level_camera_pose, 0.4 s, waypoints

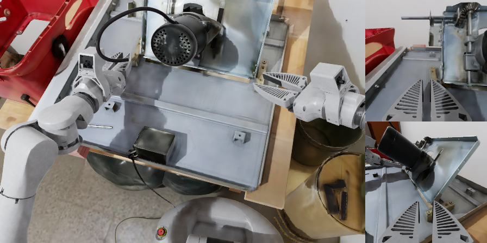R 154 623 408, -65 42 63, 69 0 72, 32. L -225 631 521, 17 46 87, 98 2 -20, 18. Camera 827, -8 90 44, 100 9 0
R539656352435542563569500572032 L444658380517546587598502480018

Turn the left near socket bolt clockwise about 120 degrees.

R538656352435542563569500572034 L447658380505545589600500495018
